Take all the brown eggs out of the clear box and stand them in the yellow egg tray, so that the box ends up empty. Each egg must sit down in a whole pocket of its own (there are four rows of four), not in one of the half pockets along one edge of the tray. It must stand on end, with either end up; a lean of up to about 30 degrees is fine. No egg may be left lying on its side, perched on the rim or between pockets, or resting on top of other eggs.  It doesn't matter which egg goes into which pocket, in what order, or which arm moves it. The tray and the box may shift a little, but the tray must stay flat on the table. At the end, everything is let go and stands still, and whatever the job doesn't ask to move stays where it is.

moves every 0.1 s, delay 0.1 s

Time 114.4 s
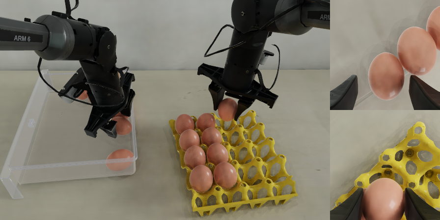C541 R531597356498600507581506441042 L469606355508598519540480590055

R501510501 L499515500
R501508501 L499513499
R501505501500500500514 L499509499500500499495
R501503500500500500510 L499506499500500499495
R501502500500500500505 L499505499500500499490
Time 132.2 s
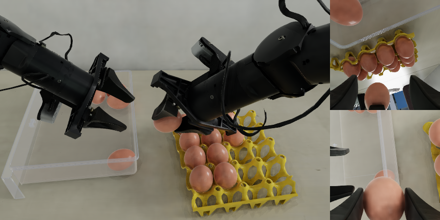C541 R499580332443576532579561497042 L477581339573568509513472595055

R565512493473526472500 L474521575497474527500
R569511494472528470500 L475521576497473527500
R565511494475526472500 L478519569498475525500
R559513493476524474500 L480517562498477523500
R544511494482517481500 L485513541498484516500
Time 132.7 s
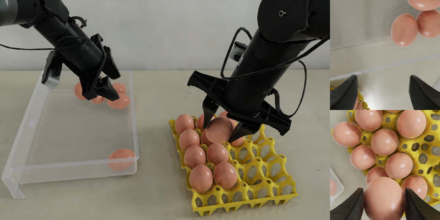C541 R523584329483598513586521454042 L467588368539589525491477597055

R531508496488512487500 L489510525498489511500
R518504498494507492500 L493507512499494506500
R510503500497504495500 L497504507500497504500
R507502500498502497500 L499503504
R506503500498501497500 L500502503
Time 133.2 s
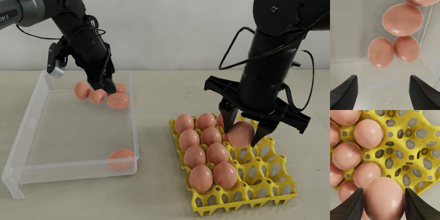C541 R531585328496600503582505442042 L463590376525593525482479596055

R506503500498501497500 L501502503
R506503500498501497500 L501503504
R506503500498501497500 L500503504
R506503500498501498500 L500502504
R506503500499501498500 L500502503
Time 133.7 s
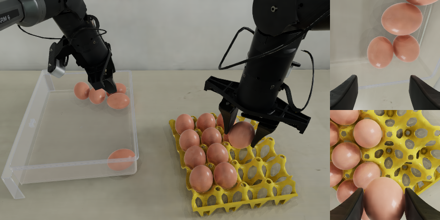C541 R531586328497600503582504442042 L464590376525593525482479596055

R506502500499501497500 L500502503
R505502500499501498500 L500503503
R505503500498501498500 L500503503
R505503500499501498500 L500503503
R507505502498501497500 L500509503
R508507505498501497500 L501516504500500503500
R512513510498501497500 L502525504500500506500
R515518513498500497500 L503531504500501508500
R514523512498500497500 L503531506500500506500
R511525510498500498500 L503529508501500504500
R507525508 L503526509
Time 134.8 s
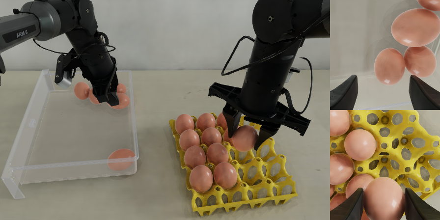C541 R534590330498600500581501442042 L464599375520596521485481597055

R505525505 L505524509503499501500
R505523502 L505520508503499501500
R505521500 L505518506
R505517500 L503517504
R504514500 L502515504
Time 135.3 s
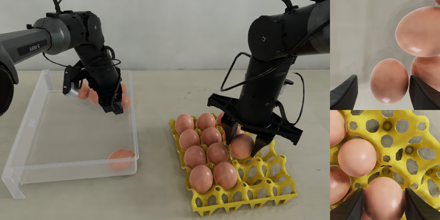C541 R535598332499600500581501442042 L466607376519596522485481597055

R504510499499500498514 L501511504502499501495
R505507499499500498510 L500508504502499501495
R505506498499500498505 L500506503502500501490
R505506498 L500505503502500501490
R505506498 L500504503502500501490
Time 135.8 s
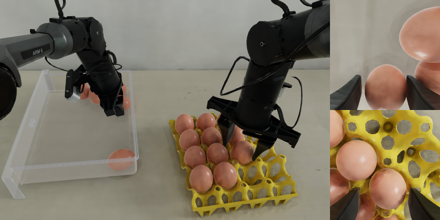C541 R534600332498600500581502442053 L466610376519596522485481597047

R504506499 L501503504502500501490
R504505499 L501503504502500501495
R504505499 L501502504502500501495
R504498499 L501496504502500500495
R504492499 L501490504503500500505
